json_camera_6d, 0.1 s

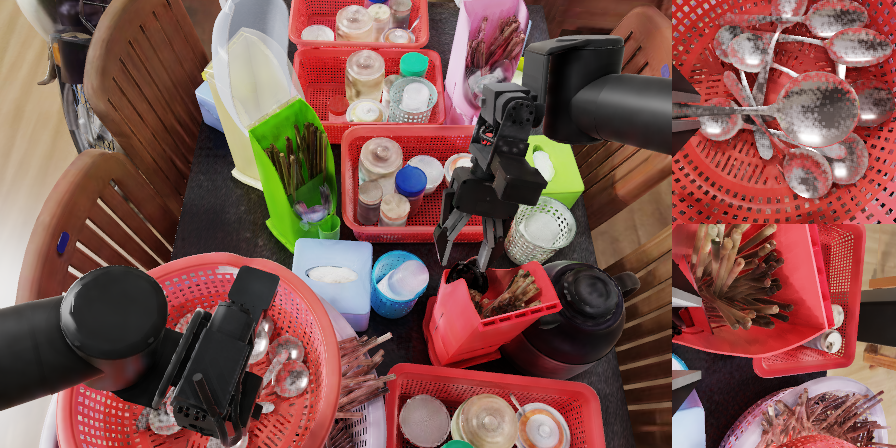R 176 47 717, -17 90 39, -99 -17 -4, 48. L -137 236 625, -15 57 81, 96 29 -3, 13. Camera 880, 0 -48 -88
{"right": {"position": [0.176, 0.047, 0.717], "rotation": [-0.025, 0.396, -0.918, -0.985, -0.165, -0.044], "gripper": 0.048}, "left": {"position": [-0.137, 0.236, 0.625], "rotation": [0.253, -0.771, 0.585, 0.956, 0.292, -0.029], "gripper": 0.013}}

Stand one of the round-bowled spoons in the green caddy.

{"right": {"position": [0.157, 0.029, 0.695], "rotation": [-0.068, 0.313, -0.947, -0.946, -0.323, -0.039], "gripper": 0.064}, "left": {"position": [-0.141, 0.209, 0.602], "rotation": [0.244, -0.850, 0.466, 0.968, 0.241, -0.068], "gripper": 0.000}}
